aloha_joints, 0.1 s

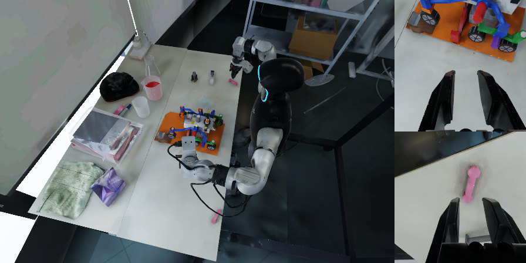R joints -11 -101 21 26 -94 -74 -19, 137 -415 57, 0 0 -100, 34 94 0, 25. L joints -88 90 -86 3 -60 11 -65, 295 177 146, 16 -65 -75, -98 -22 -2, 23. Camera 200 532 902, 9 -53 -85, -99 -16 0
[-1.533, 1.579, -1.497, 0.050, -1.044, 0.201, -1.133, 0.28, -0.189, -1.763, 0.362, 0.445, -1.644, -1.295, -0.337, 0.31]

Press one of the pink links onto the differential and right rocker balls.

[-1.533, 1.579, -1.497, 0.050, -1.044, 0.199, -1.134, 0.28, -0.193, -1.761, 0.362, 0.446, -1.647, -1.297, -0.338, 0.31]
